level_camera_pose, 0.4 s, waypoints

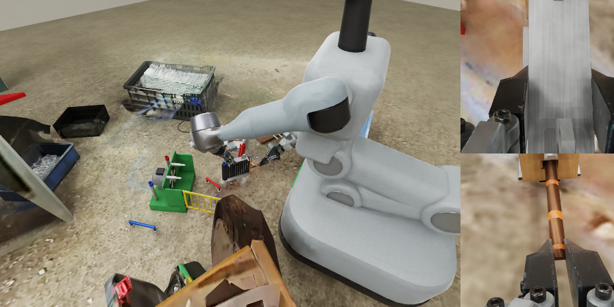R 173 1063 960, -76 57 -31, -38 0 93, 8. L 26 982 900, 53 82 21, 37 0 -93, 29. Camera 1090, 0 71 70, 100 0 0
R543766490424557469462500593008 L507746475553582521537500407029

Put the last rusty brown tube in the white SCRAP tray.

R551766494424557469462500593000 L506746475553582521537500407000
